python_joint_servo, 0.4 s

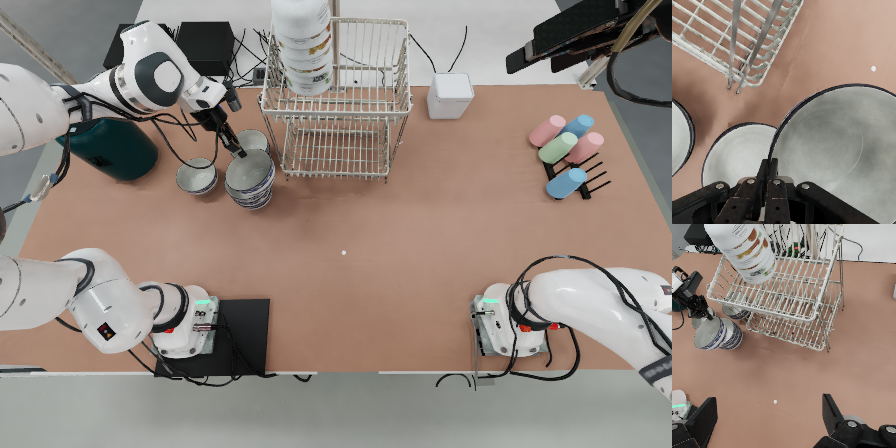R joints 0 -48 19 -106 30 91 9, 253 -230 690, 37 40 -84, 33 -90 -28, 89. L joints -46 -4 29 -127 -21 116 59, 442 319 259, -21 -31 -93, -87 -37 32, 4. Camera -55 18 936, 36 1 -93, -1 -100 -2
right.servo_j([0.003, -0.846, 0.325, -1.851, 0.527, 1.584, 0.164])
right.gripper.move(0.089)
left.servo_j([-0.807, -0.076, 0.513, -2.225, -0.363, 2.023, 1.022])
left.gripper.move(0.004)

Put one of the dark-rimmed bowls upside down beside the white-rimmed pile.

right.servo_j([-0.043, -0.724, 0.487, -1.725, 0.540, 1.665, 0.295])
left.servo_j([-0.813, -0.218, 0.484, -2.330, -0.577, 2.019, 0.962])
left.gripper.move(0.000)
